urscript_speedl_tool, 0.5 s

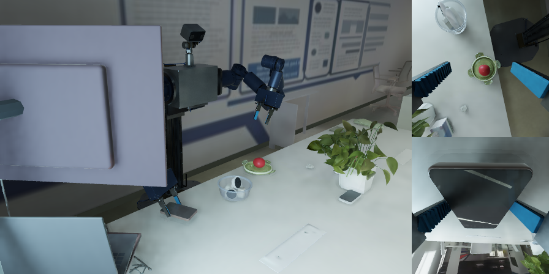R -140 745 1134, 43 87 -22, 44 1 90, 84. L 298 477 1578, -30 94 -17, -48 1 88, 92. Base. Camera 783, 0 34 94, 100 0 0

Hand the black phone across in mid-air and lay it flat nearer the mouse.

speedl(in_tool([0.018, 0.000, 0.031, 0.00, 0.01, 0.00]), a=5) # right
rq_move(0) # right
speedl(in_tool([0.000, 0.000, 0.000, 0.00, 0.00, 0.00]), a=5) # left
rq_move(0) # left
set_base([0.000, 0.000, 0.000])
